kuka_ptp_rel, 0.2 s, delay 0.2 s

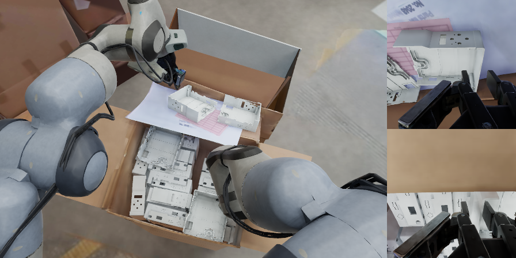R joints 33 21 -2 -148 99 163 -145, 353 -103 176, 6 35 -94, -98 19 0, 25. L joints -8 51 -7 -68 -8 115 22, 716 91 300, -11 -20 -97, 49 84 -23, 31. Camera 151 -24 1148, 42 3 -91, 8 -100 0

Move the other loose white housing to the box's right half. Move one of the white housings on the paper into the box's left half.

R: PTP_REL {A1 0.93, A2 -0.56, A3 0.77, A4 0.62, A5 -2.29, A6 1.88, A7 9.48}
R: GRIP(24.7)
L: PTP_REL {A1 0.09, A2 0.01, A3 -0.10, A4 -0.04, A5 0.05, A6 0.06, A7 -0.08}
L: GRIP(31.2)
